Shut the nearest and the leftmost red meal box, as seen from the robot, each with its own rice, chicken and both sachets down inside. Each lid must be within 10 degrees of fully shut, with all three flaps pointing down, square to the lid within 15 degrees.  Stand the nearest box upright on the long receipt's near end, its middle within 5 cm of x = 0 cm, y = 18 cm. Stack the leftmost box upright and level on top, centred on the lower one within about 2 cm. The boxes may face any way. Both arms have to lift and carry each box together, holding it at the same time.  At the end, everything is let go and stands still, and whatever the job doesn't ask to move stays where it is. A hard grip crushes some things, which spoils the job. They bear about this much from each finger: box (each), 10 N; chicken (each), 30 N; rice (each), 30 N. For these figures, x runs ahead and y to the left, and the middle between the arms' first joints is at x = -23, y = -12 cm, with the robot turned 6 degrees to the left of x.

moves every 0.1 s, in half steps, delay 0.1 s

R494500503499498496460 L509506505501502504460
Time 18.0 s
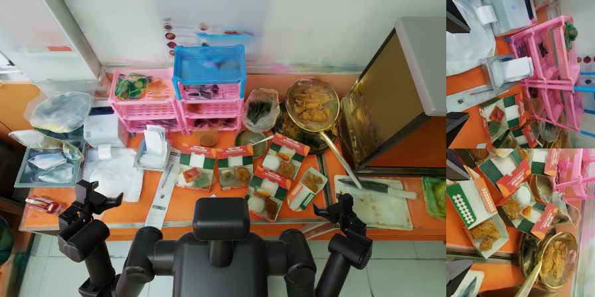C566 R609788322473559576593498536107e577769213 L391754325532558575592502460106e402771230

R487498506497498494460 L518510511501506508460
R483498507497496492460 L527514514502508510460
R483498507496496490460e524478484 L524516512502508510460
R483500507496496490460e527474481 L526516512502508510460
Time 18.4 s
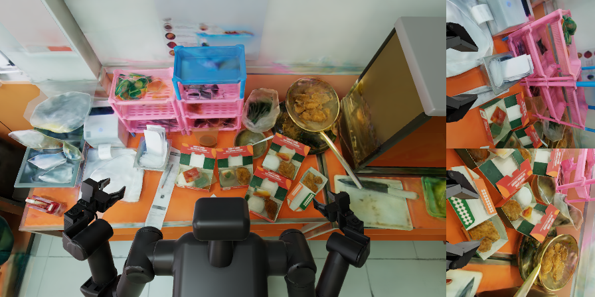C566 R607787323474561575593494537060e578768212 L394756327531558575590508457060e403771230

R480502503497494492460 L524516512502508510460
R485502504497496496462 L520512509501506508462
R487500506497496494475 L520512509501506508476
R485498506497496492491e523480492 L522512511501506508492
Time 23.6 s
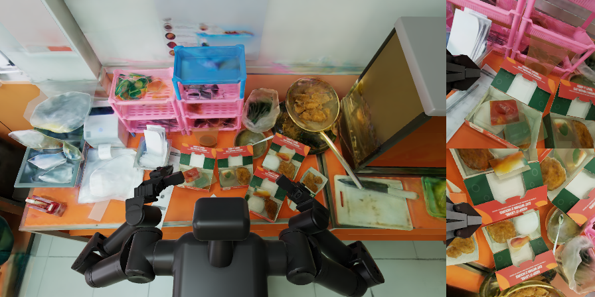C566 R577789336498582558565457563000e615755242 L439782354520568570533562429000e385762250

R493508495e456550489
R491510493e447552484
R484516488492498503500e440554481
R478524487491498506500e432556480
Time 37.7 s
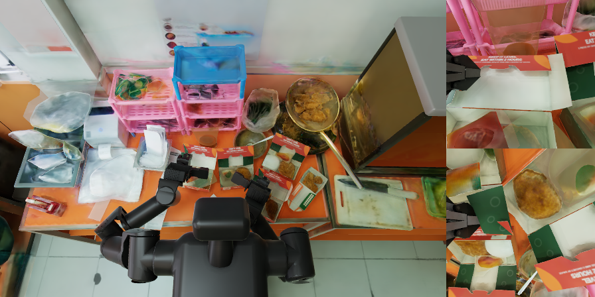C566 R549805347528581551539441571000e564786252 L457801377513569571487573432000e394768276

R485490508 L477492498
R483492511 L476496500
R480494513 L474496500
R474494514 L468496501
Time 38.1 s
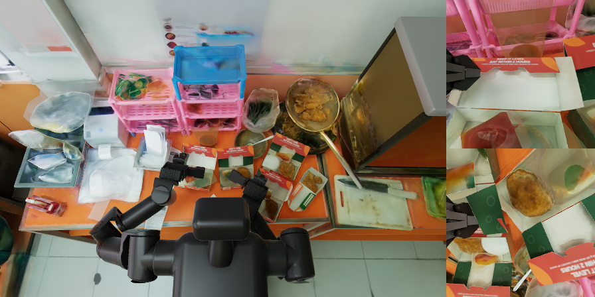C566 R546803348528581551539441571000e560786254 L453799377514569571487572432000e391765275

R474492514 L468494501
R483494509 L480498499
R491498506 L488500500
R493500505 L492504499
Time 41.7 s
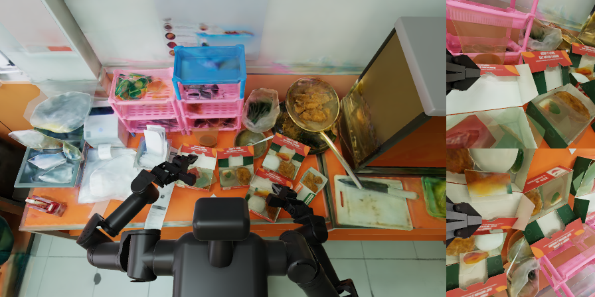C566 R561801339468562572537439570000e598759216 L466797374558552563489581443000e384760269

R510502496 L500500502499502496500
R510502496502498502500 L500500502501502496500
R508500497503496504500 L502500500
R510502496 L502502500500504498500
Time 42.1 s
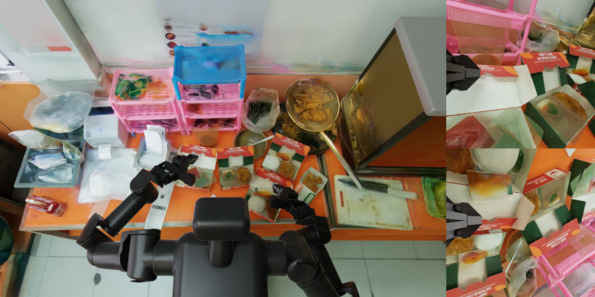C566 R561801339465560572537438570000e598758215 L466797374560551562490582443000e384760269

R510502498503498504500
R506500499
R508502499
hold
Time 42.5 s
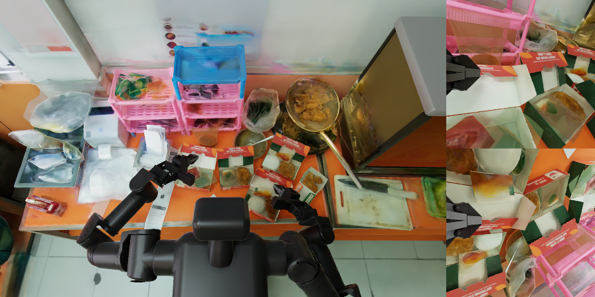C566 R562801338463559572537438569000e598757215 L466797374561550561489582443000e385760270

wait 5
R498506511500500500524 L503504508500502500524
R495514519500498500524 L504508514500502500524
R492516524500498500519 L503508518500500500519
R492514524500498500505 L503508518500500500505
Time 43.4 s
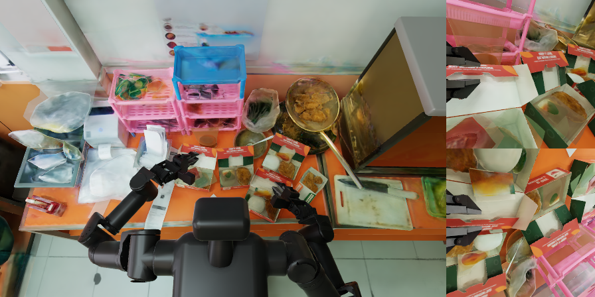C566 R562803340462559572537439570021e599758217 L467799376562550561489582443021e386761271

R493514521 L504508515
R495514519500498500500 L504506514
R495512517 L504506512
R496506511 L501504508
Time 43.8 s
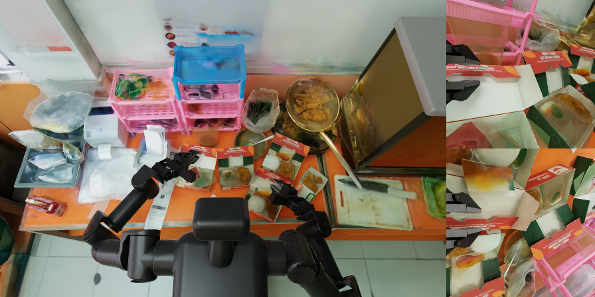C566 R561806344461559571536439570023e600761221 L468800379562550561490582443024e387762273

R498506511 L501502508
R500508512 L502502512
R500506514 L502502512
R502504514 L502500510
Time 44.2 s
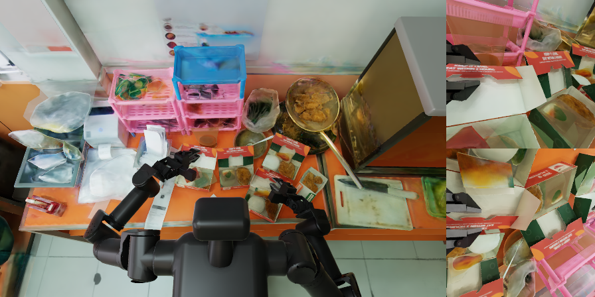C566 R560807346461559571536439570023e600762223 L468801381562550561490582443024e389763275

R504502512 L504498510
R504502510 L504496510
R503500508 L501496508
R501502508 L501496508
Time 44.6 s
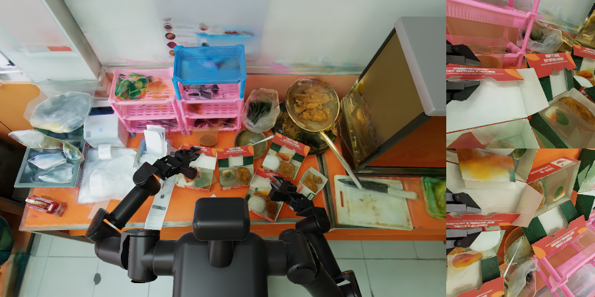C566 R561807348461558571536438570024e600763225 L468800383562550561490582443024e390763276

R503502508 L501498508
R503502508 L501498506
R501500506 L501498506
R501500506 L503498504
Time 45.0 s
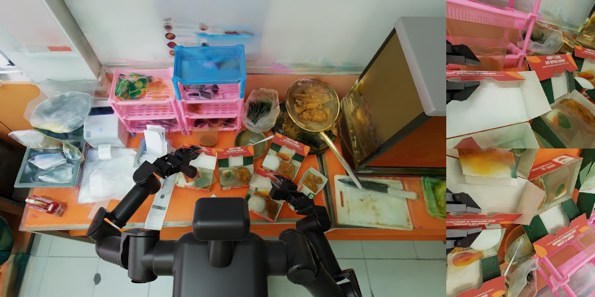C566 R562807350461558571536438570024e601763226 L468800384562550561489582443024e390764277

R501502504 L503498504
R501502504 L501498504
hold
R501502504 L501500504
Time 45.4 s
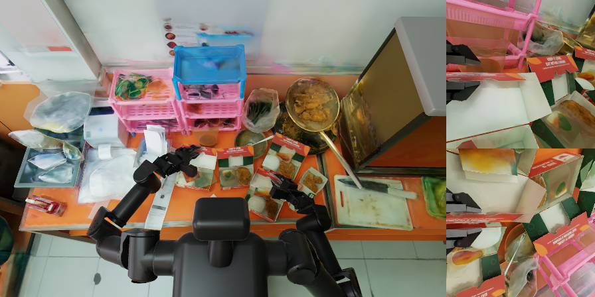C566 R562807351461558572536438570024e601764227 L469799385562550561489582443024e390764278

R501504504 L503500504
R501504504 L503500504
R499504504 L501500504
R501502504 L501500504
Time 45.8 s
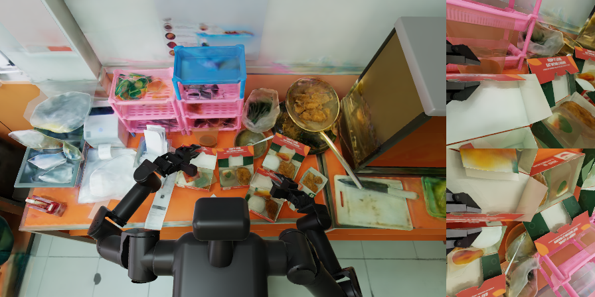C566 R563807351462558571536438570024e601764228 L469799385562550561490582443024e391764279

R501502504 L501498504
R501502504 L501500504
R501502504 L501500504
hold
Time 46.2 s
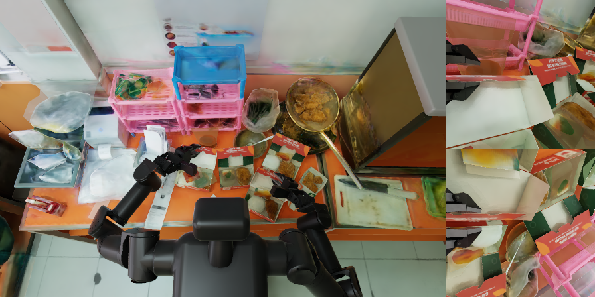C566 R563807352462558572536438570024e601764229 L469799386562550561490582443024e391764279

hold
hold
hold
R498500500500498500482 L502500498500502500481
R498500500500498500482 L500500500500502500481
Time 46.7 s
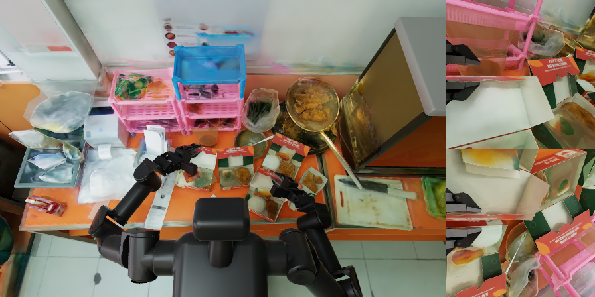C566 R563807352461559571536438570020e601764229 L469799386562550560489582443020e391764279

R500500500500500500489 L498500500500500500489
hold
hold
hold
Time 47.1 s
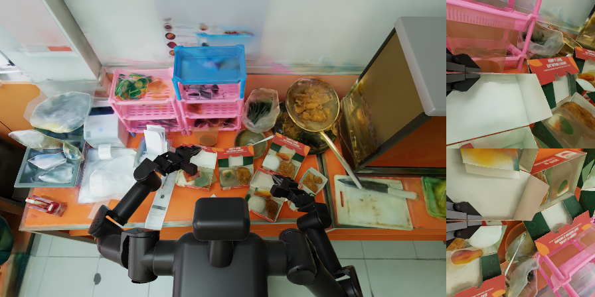C566 R563807352461559571536438570002e601764229 L469799386562550560489582443002e391764279

hold
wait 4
R500490498502500498500 L499492496
R500480498504500497500 L499484494
R499470496506500497500 L498476490
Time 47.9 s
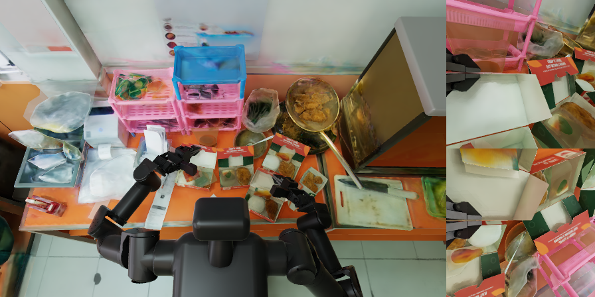C566 R563806352461558572535438570002e601764228 L469798386562550560489582444002e391763279

R499466494508500497500 L498470486
R494454487509500494500 L496462476
R491446479509500494500 L493456469
R487442470511500494500 L491458459
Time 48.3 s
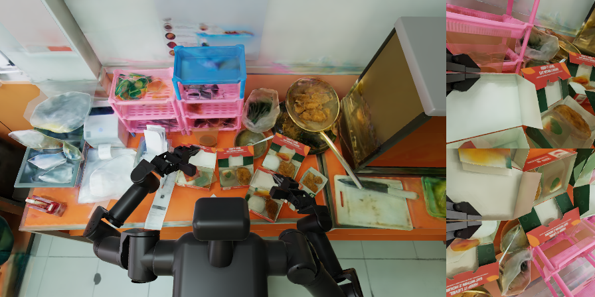C566 R562798350463555575534433566002e601762225 L468791382562550560489582443002e388761276

R484446464511500494500 L490462453
R487462468509500494500 L492476461
R490476475506500497500 L493486471
R493482479504500497500 L494490477
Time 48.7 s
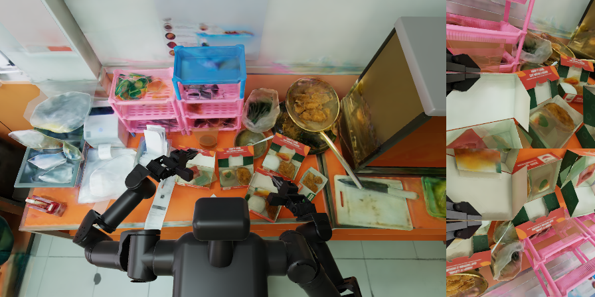C566 R559788344465551578531427561002e599758217 L467784375562550560489582444002e382757271

R493484479506500497500 L494490477
R493486481 L497492478498500500500
R493488479504500497500 L497494478e493496481
R492488477506500497500 L496494476e493494479
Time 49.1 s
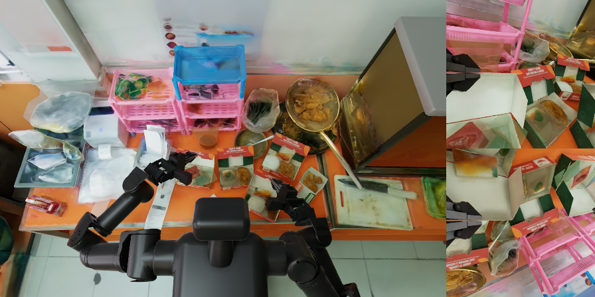C566 R557785340465549580530425559002e597756212 L466782370562550560489581443002e380754268

R490488475506500497500e477488467 L494496475
R490488475506502497500e473488468 L494496473
R490490477 L494498475
R488492476504500497500 L496500476
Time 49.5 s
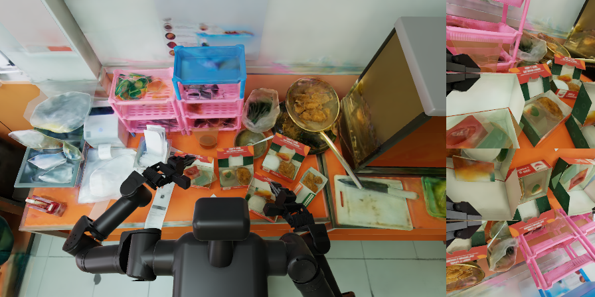C566 R555783335467547582529422556002e594753206 L465781365562550560489582443002e377752264

R486494476506498497500 L496502474
R485498472506500497500 L496504474
R485498472e471480468 L494504473
R485498472502500500500e469482469 L494504475
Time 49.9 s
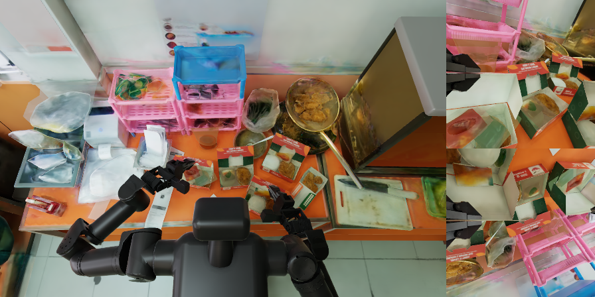C566 R553782331468544584527420553002e591748201 L464781360562550560489582443002e375748261

R486500474 L496508474
R486502474 L496510472
R485502472 L496510472
R485502472 L494512473e495488479
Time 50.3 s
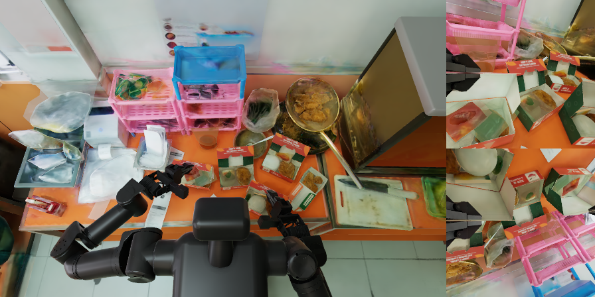C566 R550782325468544584527419552002e586744196 L463781356562550560489582443002e373744257

R486504474 L494512475e497492480
R486508476 L496512474
R486510476 L498514474
R486512474 L498518472
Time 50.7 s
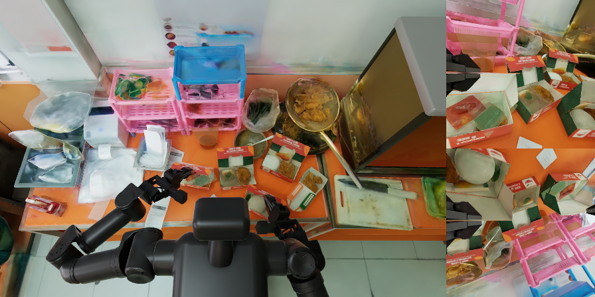C566 R547782321468544584527419552002e584739192 L462783351562550560489582443002e372742254

R485514472 L498518472
R488512476 L496516474
R490516475500496500500 L496518476
R490520475 L498520474
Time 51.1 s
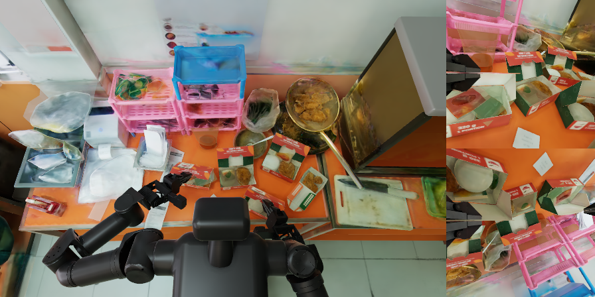C566 R545784316467543584527419552002e582734190 L461786347562550560489582443002e371739250

R492524475498494498500 L498522474
R490522475498494500500 L498522472
R493518479 L498520476
R495522479500494498500 L499522478
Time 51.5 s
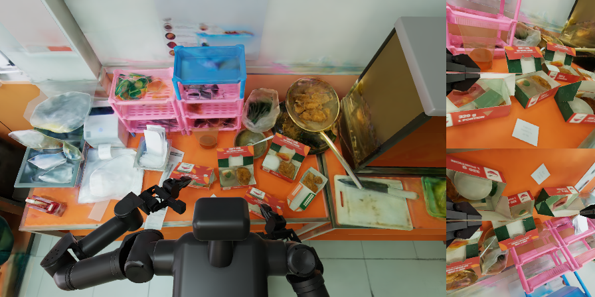C566 R543788312465543583525419553002e583731189 L461789342562550560489582443002e371738247

R495526479500492498500e521490507 L499522478
R497528478498490500500 L497526478
R499528478498490500500 L497526478
R499524482500492498500 L495524481
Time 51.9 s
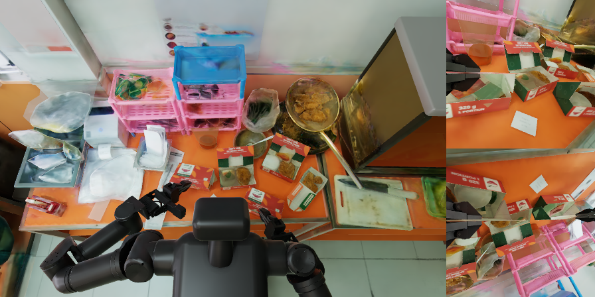C566 R542792308460543581523419554002e586729190 L460793339562550560489582444002e371737245

R499526484500494498500 L497526482
R502526486500494498500 L498524486
R502526488498494500500 L498524488
R501522492500494500500 L498522488
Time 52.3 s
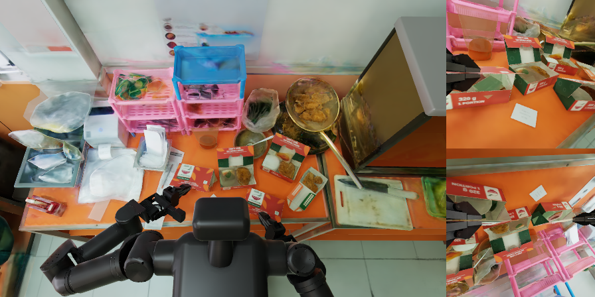C566 R542797305457543579520419555003e589729191 L460797336562550560489582443002e371738243

R501520494 L498520488
R501518494500496498500 L498520490
R501516494 L498518490
R501516494500496500500 L499514494
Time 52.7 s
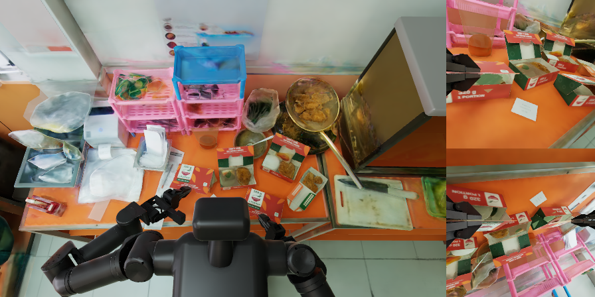C566 R542800303455543578519419556003e590730192 L459800334562550560489582443002e372738243

R499516496 L499514496
R500514498 L499514496
R500510498 L500510498
R500510498 L500510498
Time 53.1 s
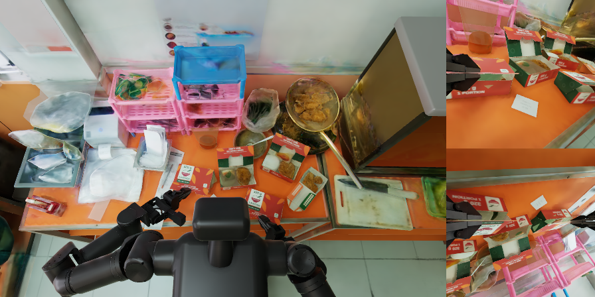C566 R542803302454543578518419556003e591731193 L459803333562550560489581443002e372739242

R500510498500498498500 L500510498
R500510498 L500508498
R500510498 L500508498
R500510498 L500508500
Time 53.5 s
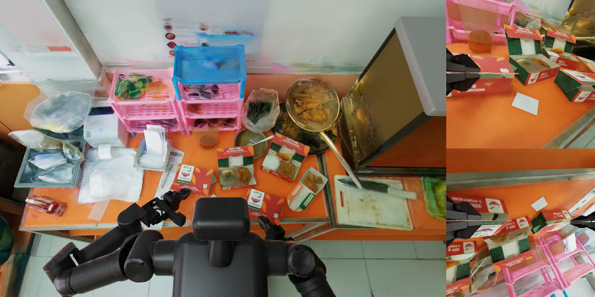C566 R542804302454544578518419556003e591732193 L459804333562550560489581443002e372739242

R500508498 L500508500
R500508498 L500506500
R500508498 L500506500
R500508498 L500506500
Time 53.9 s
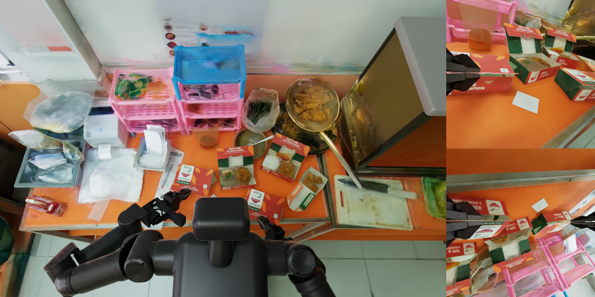C566 R542805302454544577517419556003e591732193 L459805333562550560489581443002e372740242

R500508498 L500506500
R500508500 L500506500
R500508500 L500506500
R500508498 L500506500
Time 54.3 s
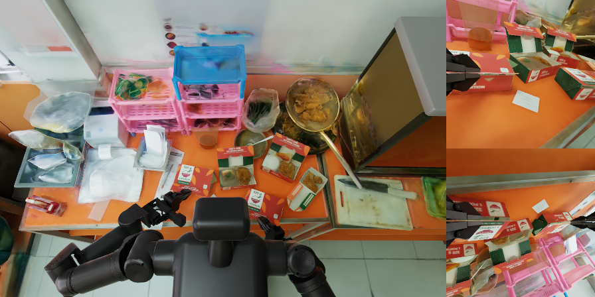C566 R542806302454544577517419556003e591733194 L459806333562550560489581443002e373741242

R500508498 L500506500
R500508498 L500506500
R498506500 L500504500
R498504500
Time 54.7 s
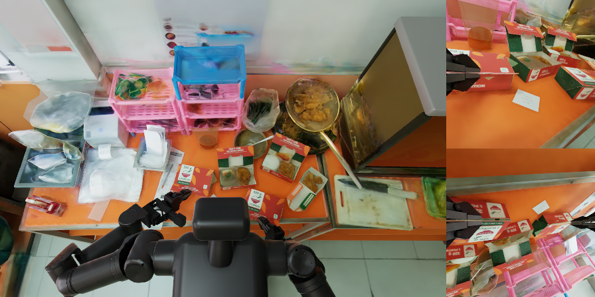C566 R542807302454544577517419556003e591733194 L459807333562550560489581443002e373741242

hold
hold
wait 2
R500500498500498500510 L500500498498500500512
R499498496500498500510 L499500496498500500512
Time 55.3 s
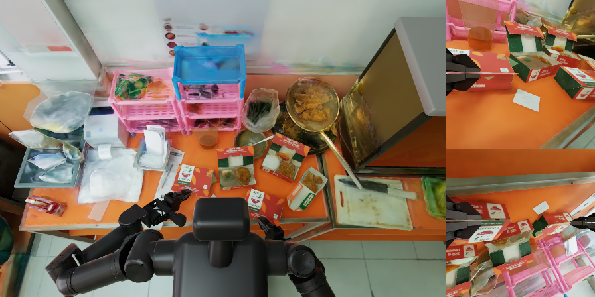C566 R542807302454544577517419556004e591733194 L459807333562551560489581443003e373740242

R494478473500500500508 L493476471500500500508
R486456448 L489454443
R493454471 L498460460
R505462505 L503472493
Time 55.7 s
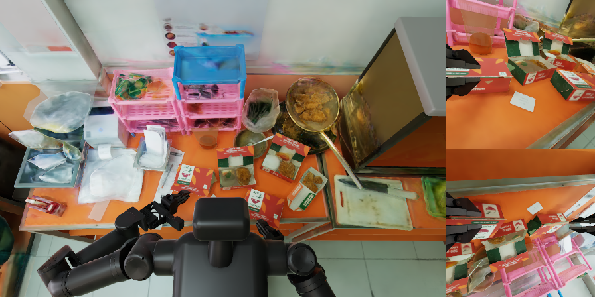C566 R540802296453543577517419556013e590727191 L458801328562550560489582444013e371734240

R508476515 L502480512
R503490506 L501490506
hold
hold
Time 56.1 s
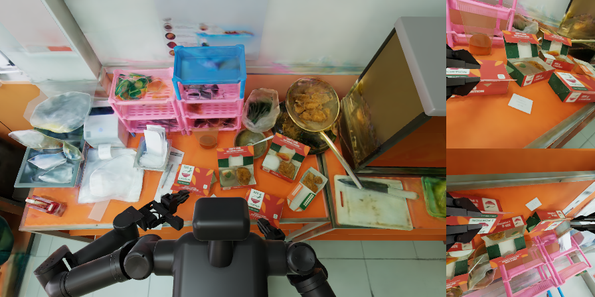C566 R541798298454544577517419556013e590724191 L458798328562551560489581443013e370732239

hold
R502506502498502502487 L503508508498500500487
R503516504498504502487 L504516515496500501487
R503522506498504500494 L501520522498500500494
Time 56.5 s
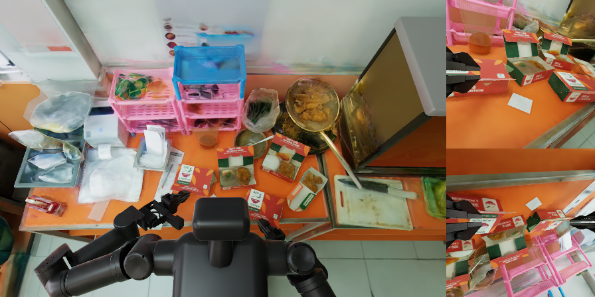C566 R541799298454544577518419556003e590724191 L459799329562552559489580441003e370732241

R503516504 L501514518
R500518498496502501500 L499518508498500502500
R497526492 L498522500496500503500
R497530492494502503500 L497528496494500501500
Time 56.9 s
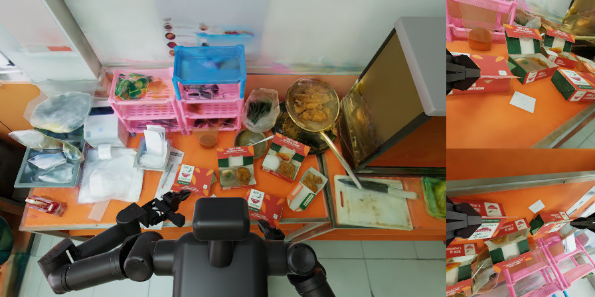C566 R541803298455545577519421558000e590727191 L459803331562553558489579440000e370734245

R497530494492502503500 L497530494492500501500
R498520498492500503500 L499520496494498501500
R500520502490500504500 L500520502492498501500
R503526504488500504500 L501526506488500502500
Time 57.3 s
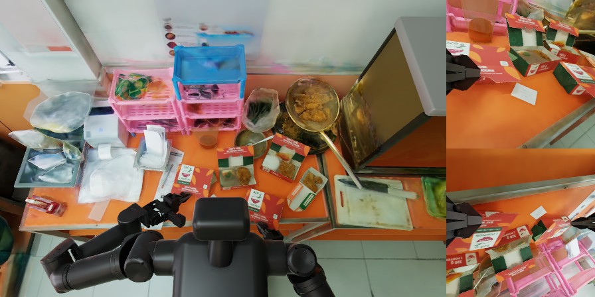C566 R541808297455549575521424562000e590730192 L459808330561557555488576436000e370736246

R501528506488500504500 L500524510488500502500
R501526508488500504500 L502522514488500502500
R502524512487500506500 L503522518486500502500
R502524512485500506500 L503522522486498502500
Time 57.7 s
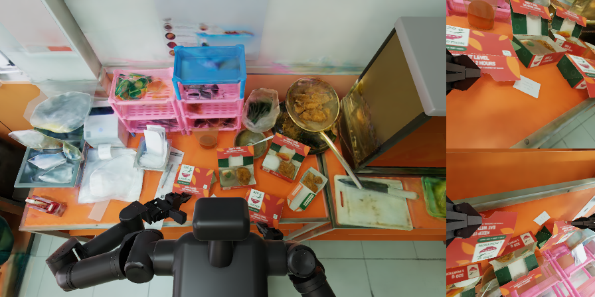C566 R541814298453554570523431569000e591734194 L459814330560563548486568428000e372741247

R504524514486500504500 L503520522486498502500
R502518510490500504500 L503514516490500502500
R502514512492500503500 L503508518494500501500
R504514514492500503500 L503512518492500501500
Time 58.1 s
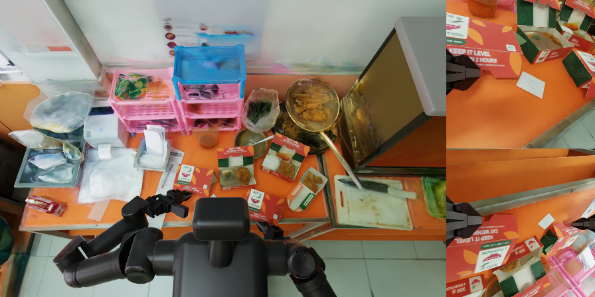C566 R542818299451559564525439575000e593738197 L459818333559569542485561422000e375747249

R505512517494500501500 L505510519494498501500
R505510517496500501500 L503508522496498501500
R503508516 L503506518
R504508514 L503504518
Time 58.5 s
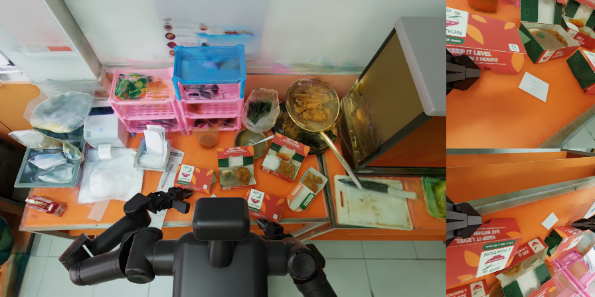C566 R543820302450561562526442577000e594742199 L459821336558571539485557419000e377751251

R501504508 L504502510
L503502506
R497500494 L499500496
R496498488 L498498488
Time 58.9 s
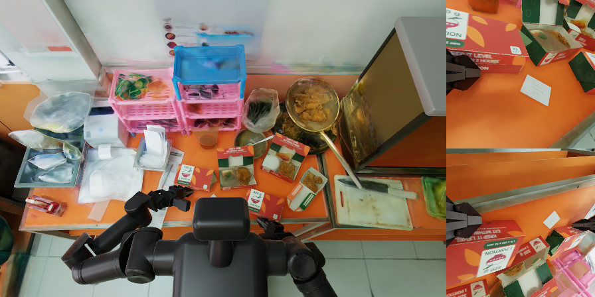C566 R543821303451561562526442577000e594742200 L460821338558571539485557419000e377752252

R493466483 L497466480
R493434479 L496434474
R495420479 L496418474
R497418480 L496420472e472434488
